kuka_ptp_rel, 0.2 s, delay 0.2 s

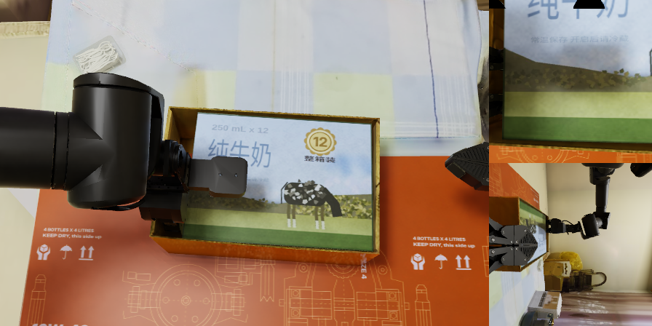R joints 13 -46 -11 -90 -51 -9 88, 373 -268 192, 17 99 2, 99 -17 0, 0. L joints 75 145 60 -121 67 63 -18, 337 119 31, 0 -1 -100, -100 7 0, 29. Camera 160 -2 845, 31 2 -95, 1 -100 -2

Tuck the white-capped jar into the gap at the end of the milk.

L: PTP_REL {A1 -0.06, A2 0.08, A3 0.03, A4 0.02, A5 0.01, A6 0.06, A7 -0.09}
L: GRIP(0.0)
